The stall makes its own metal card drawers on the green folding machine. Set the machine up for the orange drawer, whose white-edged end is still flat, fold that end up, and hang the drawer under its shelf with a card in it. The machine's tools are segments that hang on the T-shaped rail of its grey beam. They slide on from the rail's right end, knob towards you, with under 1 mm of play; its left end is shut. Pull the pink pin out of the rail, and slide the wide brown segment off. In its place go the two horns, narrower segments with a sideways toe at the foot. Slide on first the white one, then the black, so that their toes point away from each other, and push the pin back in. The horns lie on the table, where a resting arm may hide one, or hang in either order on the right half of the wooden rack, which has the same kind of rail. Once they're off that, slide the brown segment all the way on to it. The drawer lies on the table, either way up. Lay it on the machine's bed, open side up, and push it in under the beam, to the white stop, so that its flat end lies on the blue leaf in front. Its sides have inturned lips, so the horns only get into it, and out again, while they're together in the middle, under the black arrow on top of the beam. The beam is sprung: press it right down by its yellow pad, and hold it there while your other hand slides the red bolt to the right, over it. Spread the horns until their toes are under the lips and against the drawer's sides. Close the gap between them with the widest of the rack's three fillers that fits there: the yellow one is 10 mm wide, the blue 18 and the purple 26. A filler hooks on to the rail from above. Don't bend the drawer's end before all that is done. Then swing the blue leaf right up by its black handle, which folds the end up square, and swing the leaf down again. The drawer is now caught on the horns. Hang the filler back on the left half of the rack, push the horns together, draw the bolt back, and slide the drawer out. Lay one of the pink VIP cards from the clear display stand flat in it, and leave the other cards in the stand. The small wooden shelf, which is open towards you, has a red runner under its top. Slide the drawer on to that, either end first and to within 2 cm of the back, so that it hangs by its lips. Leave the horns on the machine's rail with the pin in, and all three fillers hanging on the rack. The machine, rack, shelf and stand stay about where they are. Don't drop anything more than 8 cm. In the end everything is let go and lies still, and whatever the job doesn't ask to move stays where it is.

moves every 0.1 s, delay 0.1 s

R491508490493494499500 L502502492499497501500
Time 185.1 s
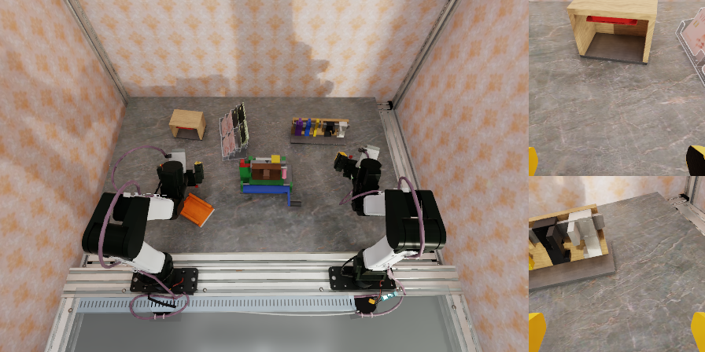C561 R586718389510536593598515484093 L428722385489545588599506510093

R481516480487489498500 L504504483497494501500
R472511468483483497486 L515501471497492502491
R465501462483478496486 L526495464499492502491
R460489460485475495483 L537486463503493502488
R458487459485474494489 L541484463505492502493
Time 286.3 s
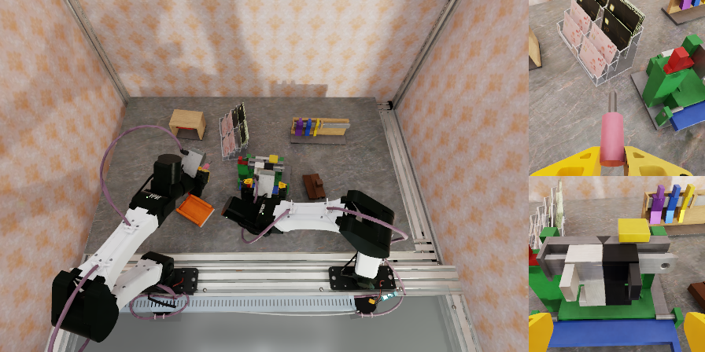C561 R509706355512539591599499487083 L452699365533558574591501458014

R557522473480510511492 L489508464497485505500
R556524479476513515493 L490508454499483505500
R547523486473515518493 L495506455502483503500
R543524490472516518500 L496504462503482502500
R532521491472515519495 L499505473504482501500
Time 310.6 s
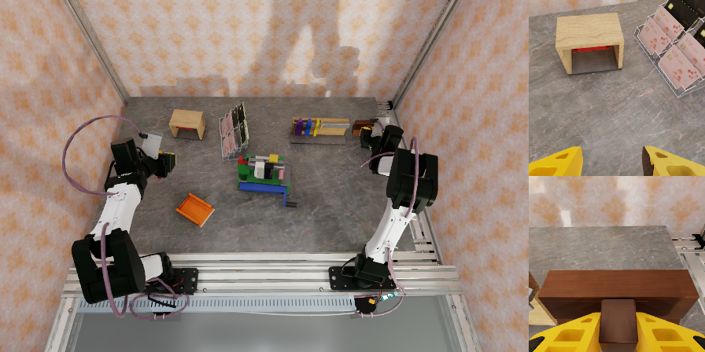C561 R604720423497536593600501503020 L420700381521557579597501474037

R491506496
R494506495
R496507495
R497507495
R497507495
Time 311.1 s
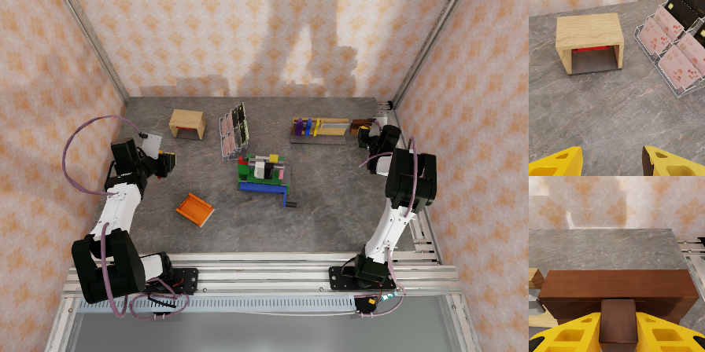C561 R603720424497535594600500503020 L420700381521557579597501474037

R496508495
R497507495
R498504497
hold
hold
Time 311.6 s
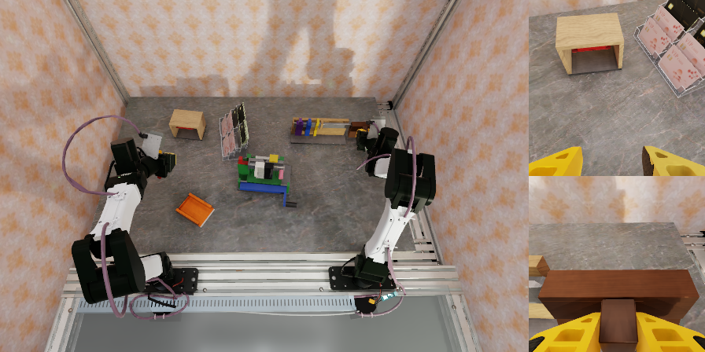C561 R601722422497536593600501503020 L420700381521557579597501474037

hold
hold
hold
hold
R497501500499498500508
R495500500
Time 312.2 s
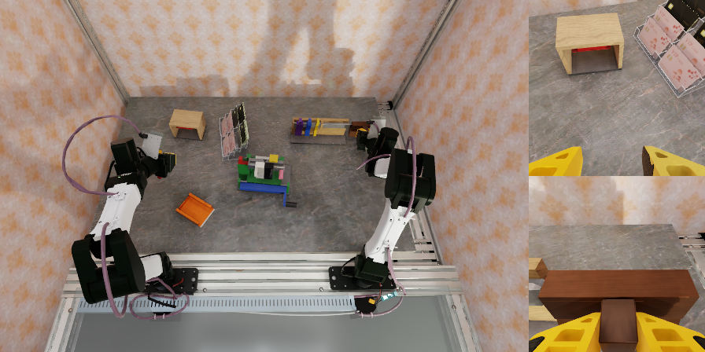C561 R602721422498535594600501502020 L420700381521557579597501474037

R493500501
R491500501500497500500
R492500500
R496500500
R498500500
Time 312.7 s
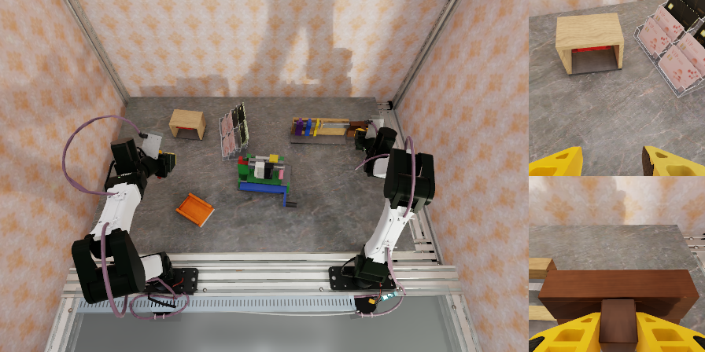C561 R600721422496535594600501504020 L420700381521557579597501474037

R498499500
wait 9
R496499500499501500500
R494498499499503501500
R490499499
R486498500
R487499500
R485498501
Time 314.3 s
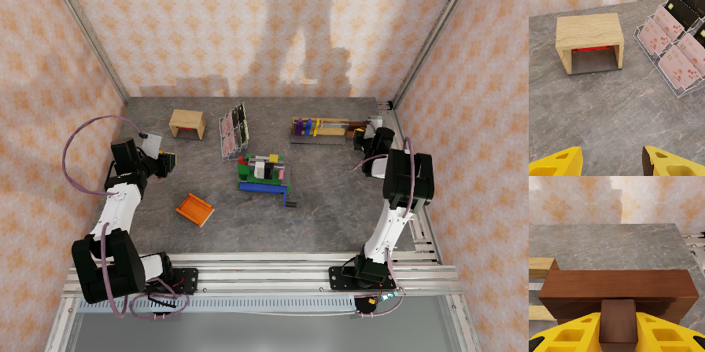C561 R598721422498536593600500502020 L420700381521557579597501474037

R486498500
R491499500
R492500500500501501500
R490501500
R488501501
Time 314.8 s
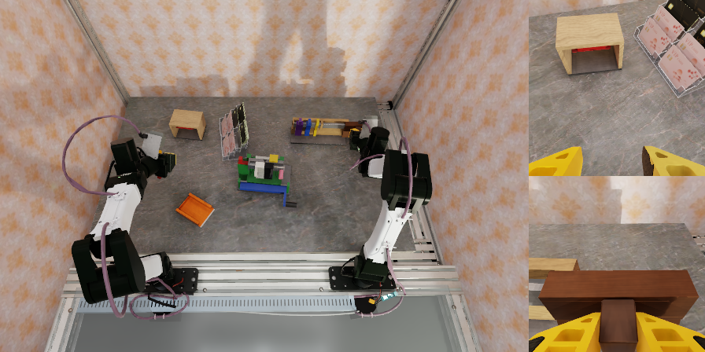C561 R594721422498536593600500502020 L420700381521557579597501474037

R489501501
R490501501
R492501500
R493501500
R493501500
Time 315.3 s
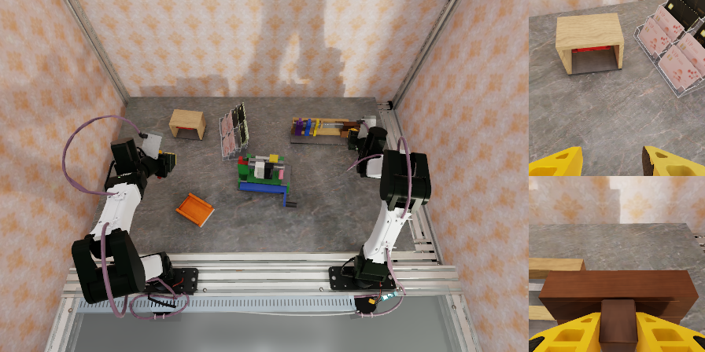C561 R593721422498536593600500502020 L420700381521557579597501474037

R493501500
R494501500
R496501500
R498501500
R498501501
